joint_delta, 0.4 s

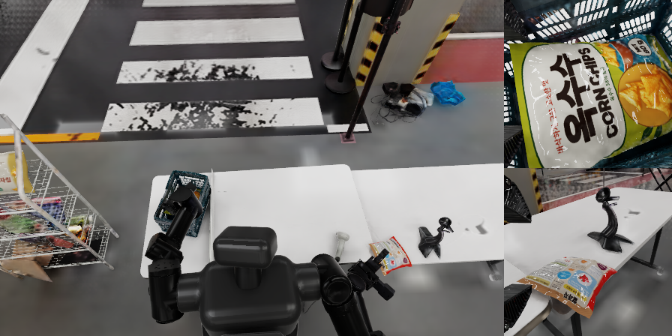R joints 42 -20 -16 -113 -139 -44 -4, 197 -616 141, 46 -69 -56, -33 46 -83, 71. L joints -39 19 -38 -61 -36 74 -49, 515 369 95, 16 29 -94, -57 -75 -33, 94. Camera -190 -1 1524, 56 -4 -83, -8 -100 -1

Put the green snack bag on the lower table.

R537489528426524466491492 L527594458388502366447500
